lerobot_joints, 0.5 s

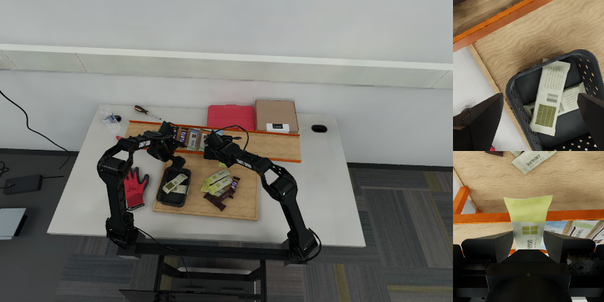R joints 45 127 90 -29 22 43, 401 -22 217, 54 0 -84, 4 100 3, 44. L joints -13 119 69 -35 4 15, 362 240 163, 8 -11 -99, -46 -89 6, 63. Camera -164 -39 1213, 51 1 -86, 7 -100 3
{"right_j1.pos": 45.4, "right_j2.pos": 127.3, "right_j3.pos": 90.5, "right_j4.pos": -28.9, "right_j5.pos": 22.4, "right_j6.pos": 43.2, "right_grip.pos": 55, "left_j1.pos": -12.6, "left_j2.pos": 119.2, "left_j3.pos": 69.0, "left_j4.pos": -34.8, "left_j5.pos": 4.5, "left_j6.pos": 14.6, "left_grip.pos": 79}

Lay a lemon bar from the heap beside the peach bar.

{"right_j1.pos": 38.1, "right_j2.pos": 134.6, "right_j3.pos": 104.2, "right_j4.pos": -32.1, "right_j5.pos": 17.2, "right_j6.pos": 36.7, "right_grip.pos": 36, "left_j1.pos": -15.3, "left_j2.pos": 122.6, "left_j3.pos": 65.2, "left_j4.pos": -31.0, "left_j5.pos": 5.5, "left_j6.pos": 18.4, "left_grip.pos": 80}
